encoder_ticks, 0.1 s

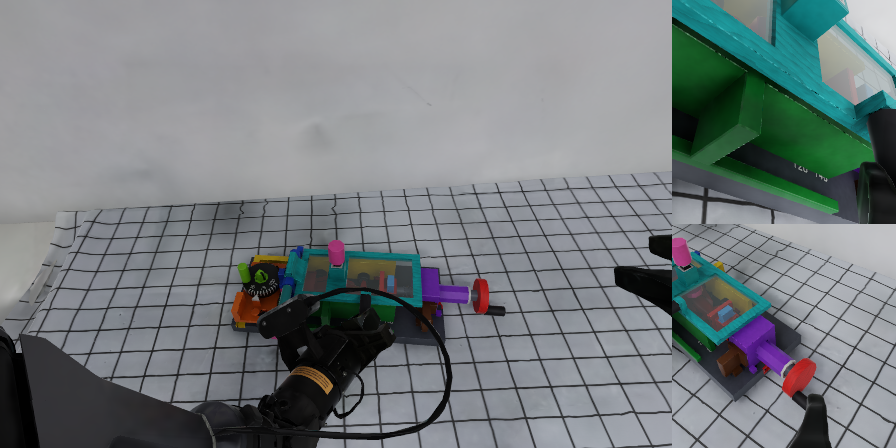R joints -31 62 -38 67 62 -99, 284 -266 236, 69 50 -52, 58 -81 -1, 59. L joints -53 105 -32 -33 -50 -36, 308 16 92, 80 -45 -39, -7 -73 69, 15. Camera 24 39 577, 69 2 -72, -1 -100 -4
1696,2758,1621,2806,2757,921,59,1439,3245,1688,1675,1481,1639,15

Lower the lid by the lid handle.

1696,2758,1621,2806,2757,921,60,1440,3260,1691,1682,1437,1618,0
